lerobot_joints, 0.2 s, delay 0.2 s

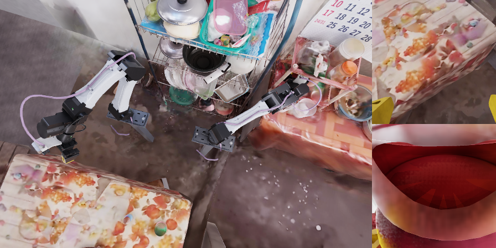R joints -46 165 98 55 -39 -5, 512 -606 -238, 98 -11 -15, -11 -99 -3, 71. L joints 150 54 45 -31 0 0, -259 381 12, -67 39 -64, 51 86 0, 93. Camera -212 -145 868, 23 7 -97, 27 -96 0
{"right_j1.pos": -45.9, "right_j2.pos": 164.5, "right_j3.pos": 98.1, "right_j4.pos": 55.4, "right_j5.pos": -38.8, "right_j6.pos": -5.4, "right_grip.pos": 75, "left_j1.pos": 149.9, "left_j2.pos": 54.0, "left_j3.pos": 45.0, "left_j4.pos": -30.6, "left_j5.pos": 0.3, "left_j6.pos": 0.1, "left_grip.pos": 99}

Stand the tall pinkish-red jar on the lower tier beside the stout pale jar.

{"right_j1.pos": -44.0, "right_j2.pos": 165.5, "right_j3.pos": 102.3, "right_j4.pos": 49.3, "right_j5.pos": -34.8, "right_j6.pos": -8.1, "right_grip.pos": 32, "left_j1.pos": 149.9, "left_j2.pos": 54.0, "left_j3.pos": 45.0, "left_j4.pos": -30.6, "left_j5.pos": 0.3, "left_j6.pos": 0.1, "left_grip.pos": 100}
